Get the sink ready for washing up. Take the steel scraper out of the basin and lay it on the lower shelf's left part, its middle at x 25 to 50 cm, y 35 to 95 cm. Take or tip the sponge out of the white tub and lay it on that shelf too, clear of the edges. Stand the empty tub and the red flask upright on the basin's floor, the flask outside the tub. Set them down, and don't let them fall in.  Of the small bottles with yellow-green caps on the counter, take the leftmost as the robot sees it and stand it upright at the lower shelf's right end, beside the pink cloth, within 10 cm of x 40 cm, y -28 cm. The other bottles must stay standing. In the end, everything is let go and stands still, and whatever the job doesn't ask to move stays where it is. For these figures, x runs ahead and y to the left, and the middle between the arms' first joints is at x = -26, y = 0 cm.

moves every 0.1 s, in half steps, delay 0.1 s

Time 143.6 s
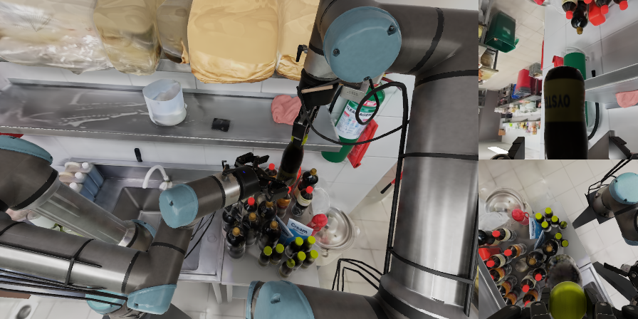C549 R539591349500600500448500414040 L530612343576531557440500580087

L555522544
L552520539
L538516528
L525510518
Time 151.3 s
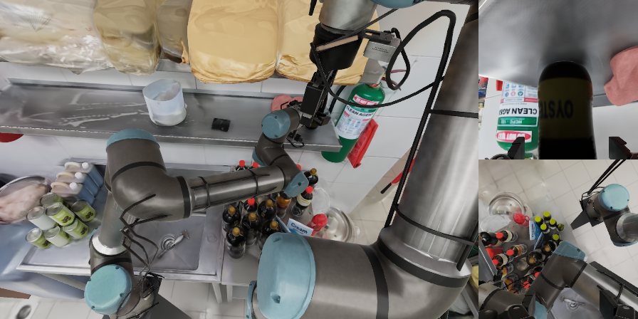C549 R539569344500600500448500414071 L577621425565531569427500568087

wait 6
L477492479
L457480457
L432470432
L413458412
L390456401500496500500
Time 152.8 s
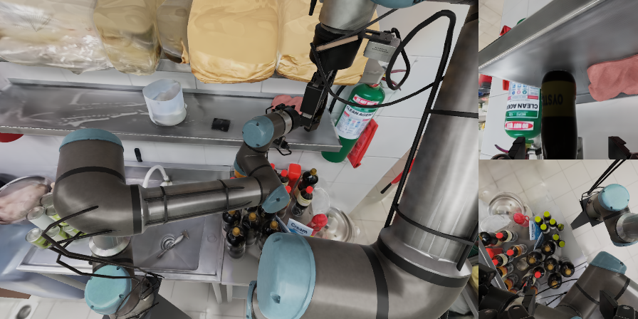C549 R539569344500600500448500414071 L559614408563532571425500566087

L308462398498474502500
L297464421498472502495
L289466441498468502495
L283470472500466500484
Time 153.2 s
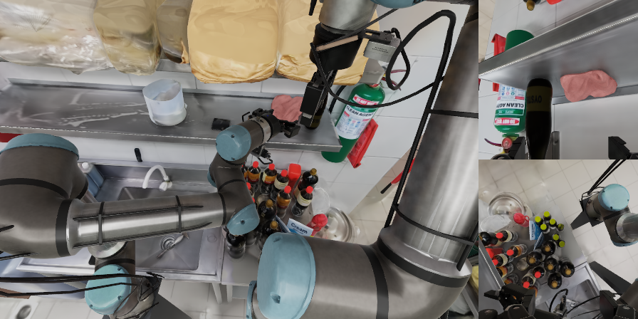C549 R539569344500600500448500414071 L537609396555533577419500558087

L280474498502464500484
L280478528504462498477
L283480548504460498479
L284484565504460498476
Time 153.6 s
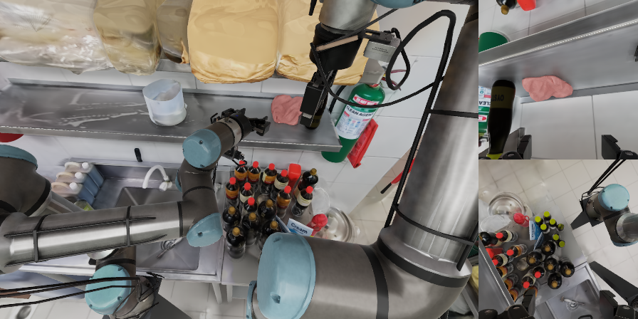C549 R539569344500600500448500414071 L511606395543533584411500546073

L285486573504460498480
L285488577504462498478
L287490579504464498483
L287494581504466498488
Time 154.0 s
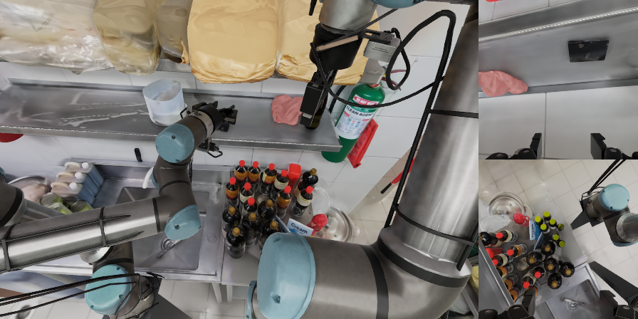C549 R539569344500600500448500414071 L485604403529531590405500531053

L288494583504468498492
L303498578502472498500
L315498575502474500500
L348500561500480500500
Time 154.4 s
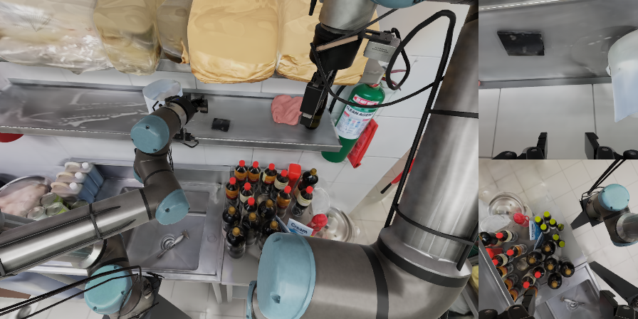C549 R539569344500600500448500414071 L464603412518530594402500519043

L375500550500484500500
L416502533500490500500
L449498521500494500500
L471498510
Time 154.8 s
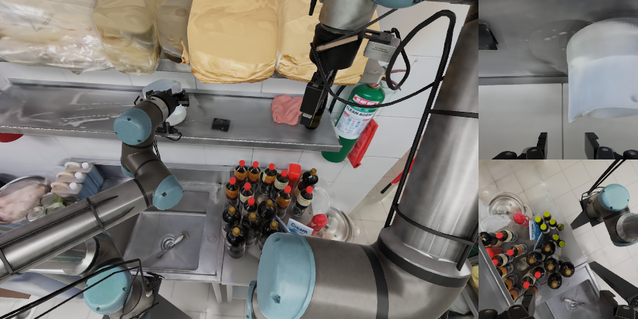C549 R539569344500600500448500414071 L445603420510530595401500510043

L486498505
L494498502
L496498502
hold
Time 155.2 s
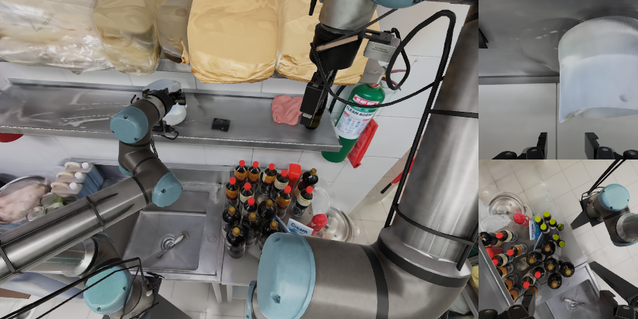C549 R539569344500600500448500414071 L443603421509530595400500509043

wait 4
L505502522
L509506547496500500500
L512510567
L513512581494500500500
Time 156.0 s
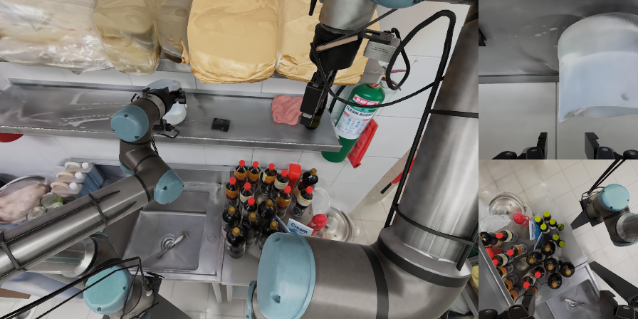C549 R539569344500600500448500414071 L442603422509530595400500509043

L511518579
L509522575
L506526561494500502500
L505530548492500501500
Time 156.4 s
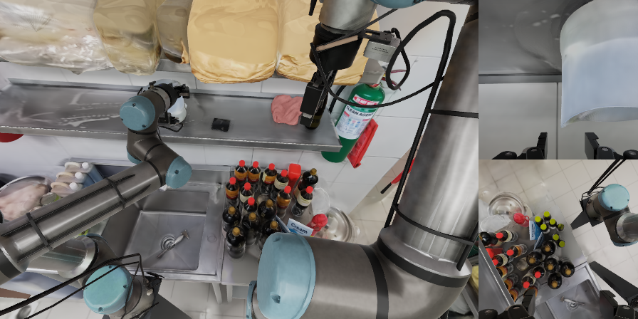C549 R539569344500600500448500414071 L444605431509532594400500509043

L504530538490500501500
L504532532488500501500
L503526522490500501500
L501518514494500502500
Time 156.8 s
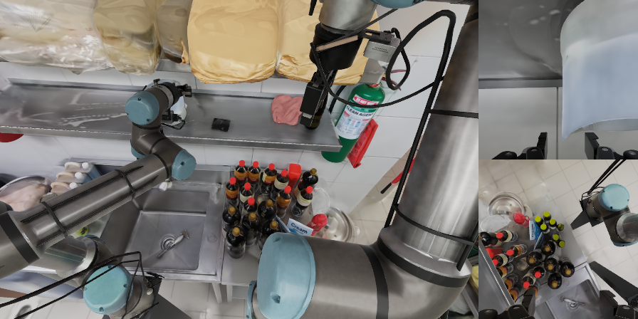C549 R539569344500600500448500414071 L445609437509535593400500509043

L501512508496500500460
L500506504498500500460
L500504502498500500460
hold
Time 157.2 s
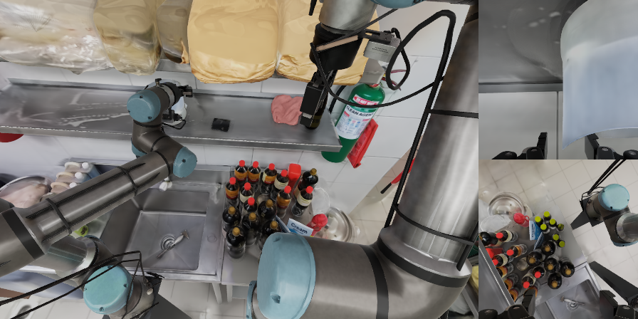C549 R539569344500600500448500414071 L445610439509537592400500510039

L500502500500500500466
L500502500500500500480
L500500500500500500493
L500500500500500500493
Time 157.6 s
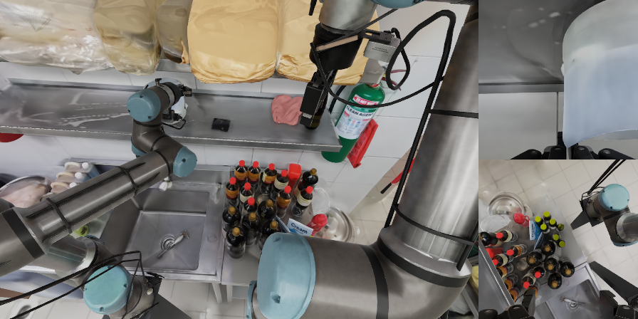C549 R539569344500600500448500414071 L445610439509538592400500510007

L500500500500500500493
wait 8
L497488482
L494478466500500498493
L485470427501500490493
L477466394503500484493
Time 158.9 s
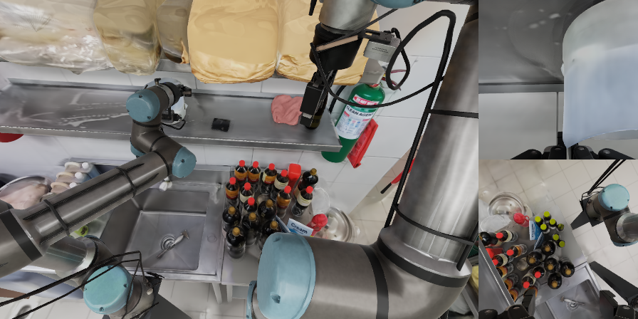C549 R539569344500600500448500414071 L445610438509538592400500510006

L456454365500500466493
L442444346499500448493
L421436347496498430493
L411430354493498413493
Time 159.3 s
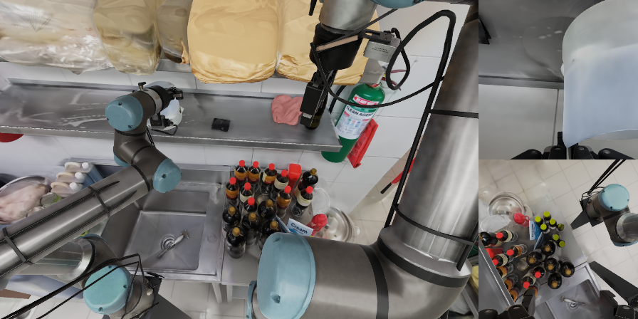C549 R539569344500600500448500414071 L441605425512536592401509509006

L399436383492498403493
L393444411493498395493
L389458447493498391493
L387470473495496389493
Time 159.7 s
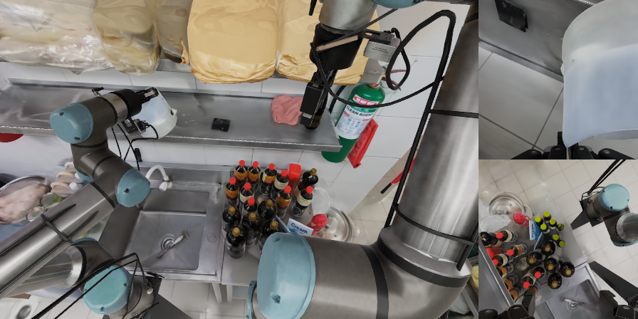C549 R539569344500600500448500414071 L429597408526531591413549507006

L387488507495496389493
L386506535495494389493
L386522565495492389493
L386536587495488389493
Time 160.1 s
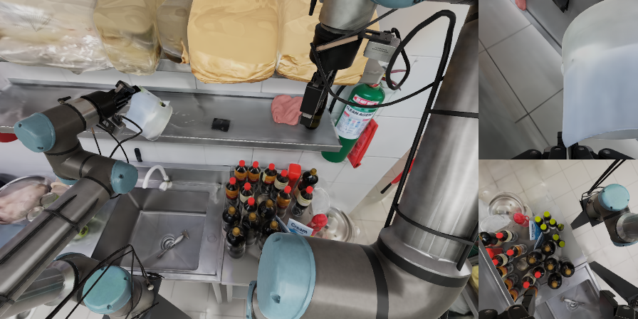C549 R539569344500600500448500414071 L415595408535519592445583504006

L389546609497486390493
L390554623497484390493
L394554620501482390493
L399554612503480390493
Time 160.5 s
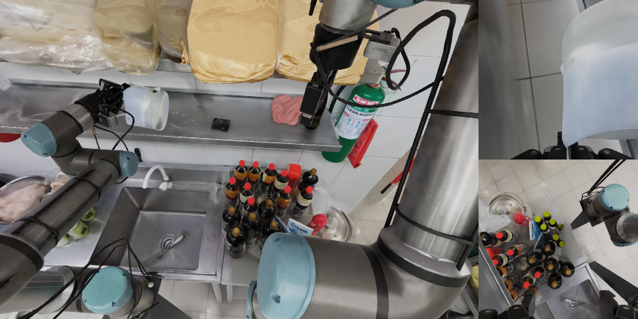C549 R539569344500600500448500414071 L404599419536506593482598501006

L406552592505480392493
L413550577507480394493
L424548557508482400493
L433546544510484406493
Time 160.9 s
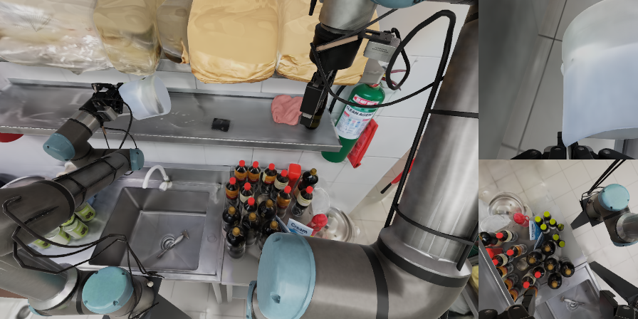C549 R539569344500600500448500414071 L391606433526489596532595502006

L444548531512488413493
L453550521511490417493
L459550515511492423493
L463548512510492431493
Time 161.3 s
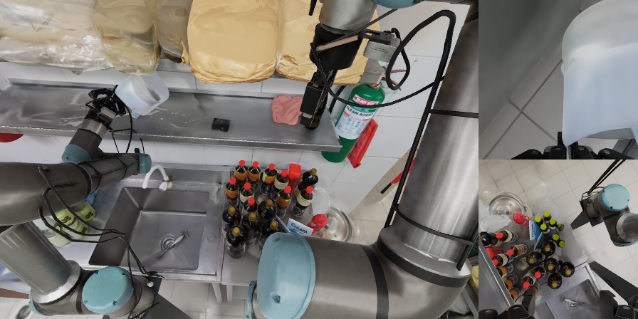C549 R539569344500600500448500414071 L384611437515479597561579508006

L469542508510494442493
L476534504507494454493
L484522503506496468493
L492514501503498480493
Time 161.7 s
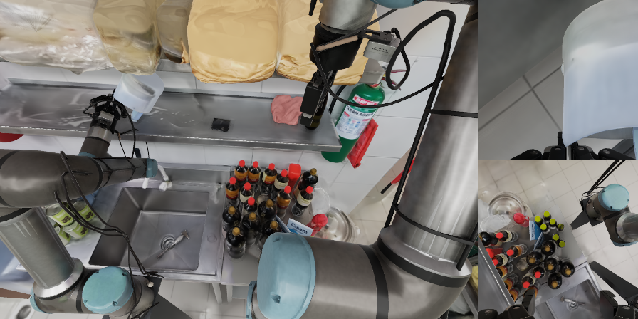C549 R539569344500600500448500414071 L380617439504472596581557513006

L496506502503500490493
hold
hold
hold
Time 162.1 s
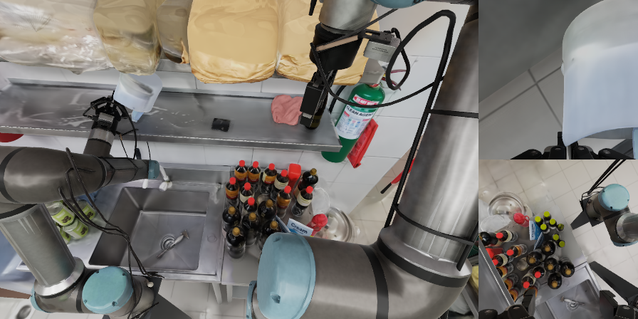C549 R539569344500600500448500414071 L379619439502471596584552514006

hold
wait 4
L524494502
L546488503498498504493
L570480504498500506493
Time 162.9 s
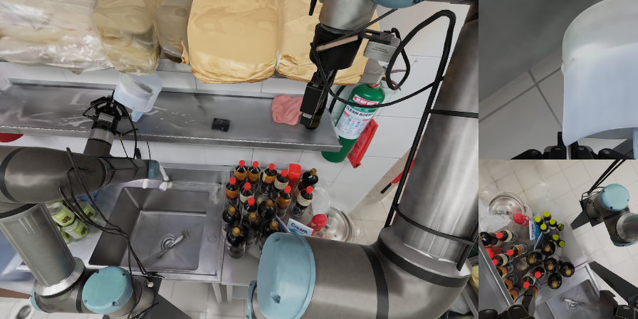C549 R539569344500600500448500414071 L379618439502470595584552514006

L584476503497500510493
L588470500497500516493
L588464496497500522493
L581454487494502536493
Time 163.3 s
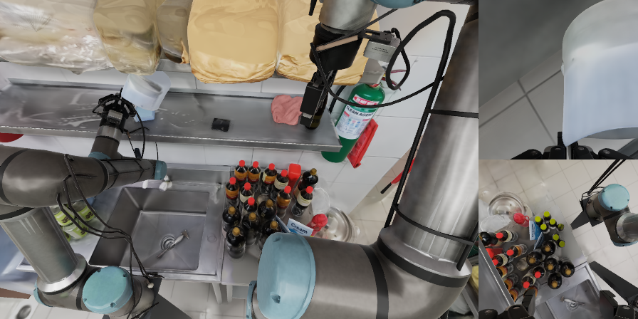C549 R539569344500600500448500414071 L389615440503471596582555514006

L573446481493504546493
L570434466490506563493
L569426456489506575493
L557430427488508591493
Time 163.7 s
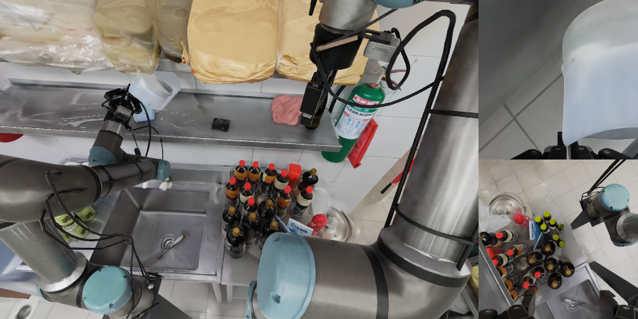C549 R539569344500600500448500414071 L398609438509475596571570511006

L546436403488510601493
L530448378487510607493
L517456361487510611493
L496460345487510613493
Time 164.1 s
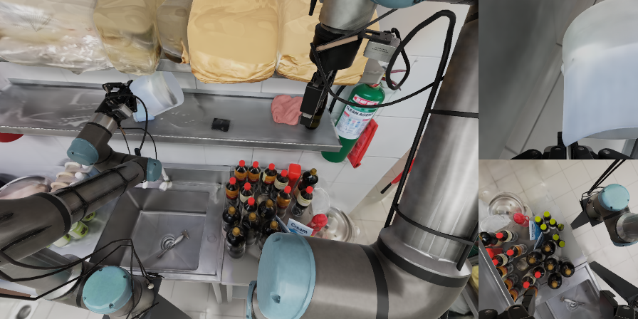C549 R539569344500600500448500414071 L404601428520486597538592505006

L478462338489510616493
L459462331489510616493
L443462326491508616493
L436476340489512616493
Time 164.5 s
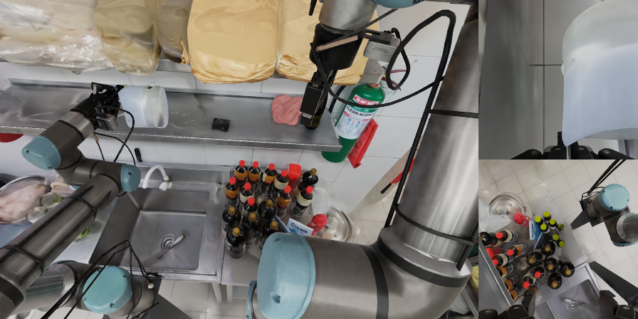C549 R539569344500600500448500414071 L402595409526503596491600500006

L433490352487514615493
L435518384481520613493
L437546412475524611493
L440566434471526608493
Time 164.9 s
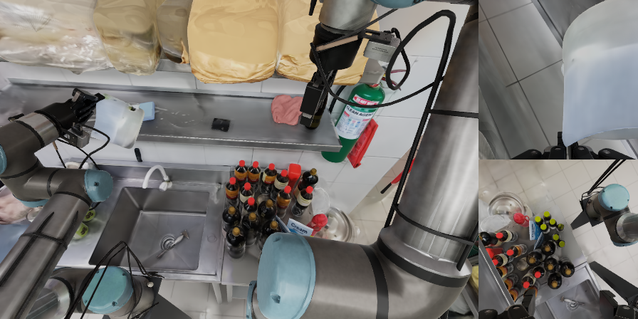C549 R539569344500600500448500414071 L395593393526518595451587497006

L441580450467528606493
L446582461468526598493
L450580467468526592493
L456570473473522580493
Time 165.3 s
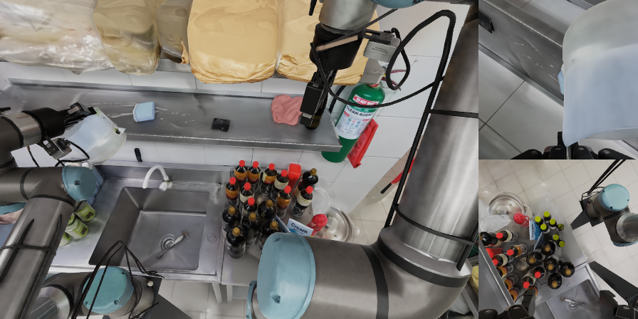C549 R539569344500600500448500414071 L387601386522541589417556495006

L461562478476520571493
L469548482481516555493
L477538487485512543493
L485524491490508527493
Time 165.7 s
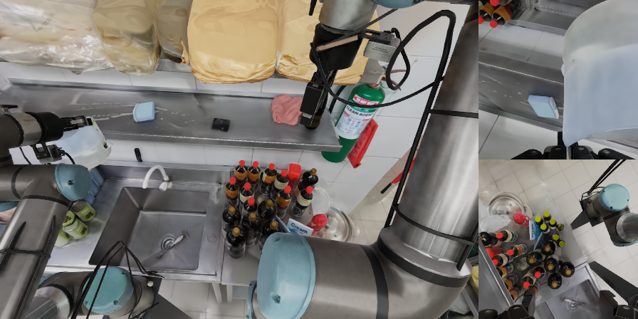C549 R539569344500600500448500414071 L382610383513557581403523499006

L490514493495504518493
L494508496497502510493
L498504498
hold
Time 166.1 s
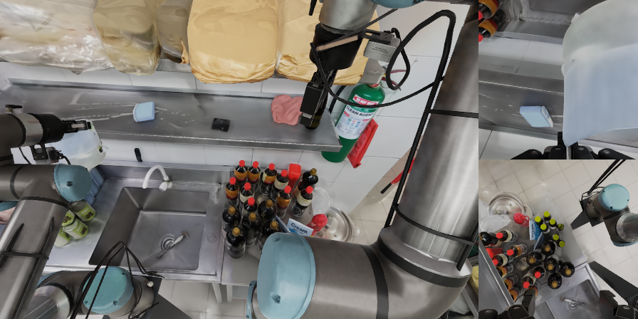C549 R539569344500600500448500414071 L380612382509561579401514500006

hold
hold
hold
hold
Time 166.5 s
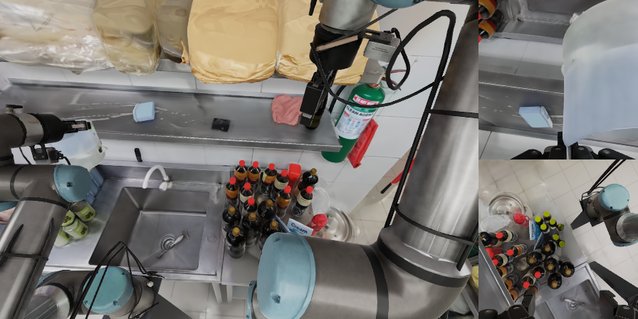C549 R539569344500600500448500414071 L380612382509561579401513500006

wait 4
L506532496498510502493
L514564493498520504493
L525614488496534508493
L535654482493544512493
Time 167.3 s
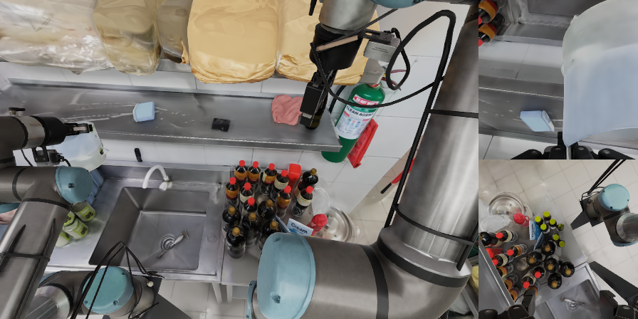C549 R539569344500600500448500414071 L381614382510561578401513502006

L541684479491552513493
L546704477491556515493
L548714475491560515493
L548718473491562515493
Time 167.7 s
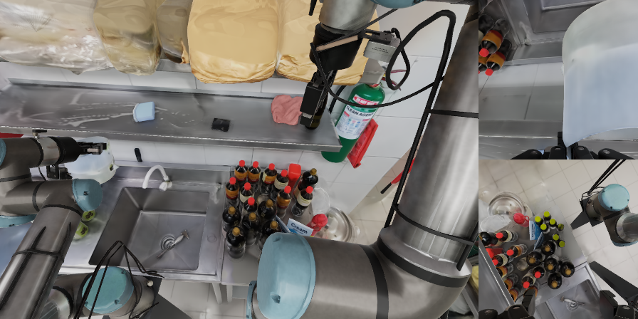C549 R539569344500600500448500414071 L385633380521565573402509520006

L550720475491562515493
L550720475493560514493
L551722479495558512493
L551722481497556510493
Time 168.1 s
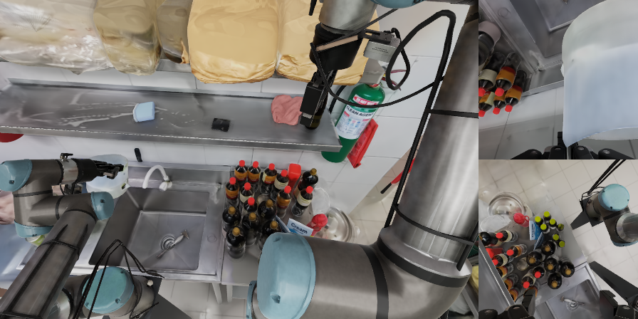C549 R539569344500600500448500414071 L392663377536570562412503547006

L553722485500554506493
L553720489500552504493
L555720493502550500493
L556718498504548496493
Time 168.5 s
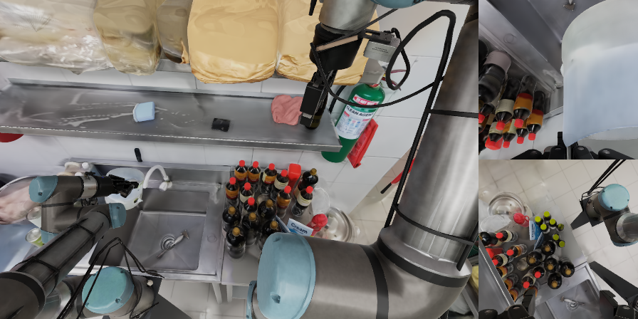C549 R539569344500600500448500414071 L398690376546572552425501566006

L556718502504546492494
L558718506507544490493
L558720508507542488493
L560720508509540489493
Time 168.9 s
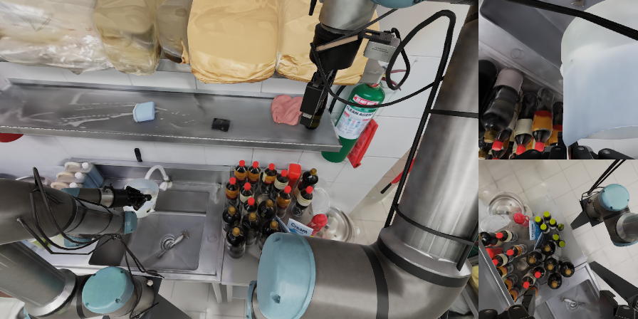C549 R539569344500600500448500414071 L404716377557570543439502579006

L560720510509540489493
L560720510509540487494
L557722514509540487494
L557722516507540486494
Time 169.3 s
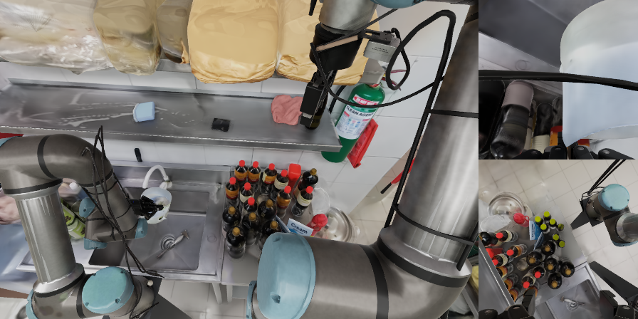C549 R539569344500600500448500414071 L411742378567565535453502588006

L555722521507538486494
L554722527507536486494
L552720533507534484494
L550720539507532484494
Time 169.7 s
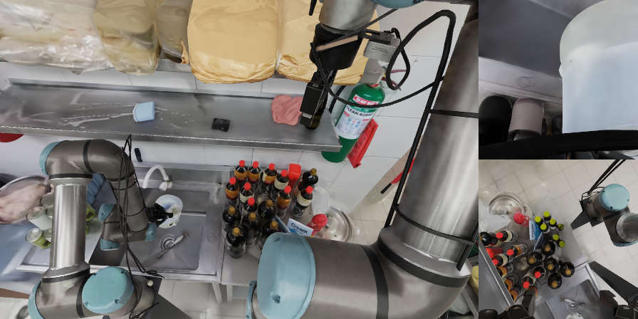C549 R539569344500600500448500414071 L418768381576560525468501595006

L547718547505530484494
L545718553505528484494
L542716561505526484494
L540714567503524482494
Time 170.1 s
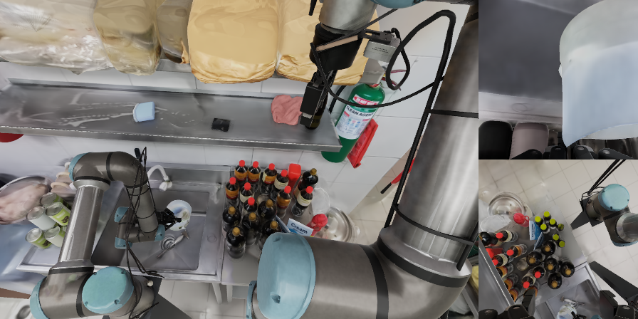C549 R539569344500600500448500414071 L423791386581555517479501598006

L538712572503524482494
L537710576503522482494
L537710578503522482494
L537708580503520482494
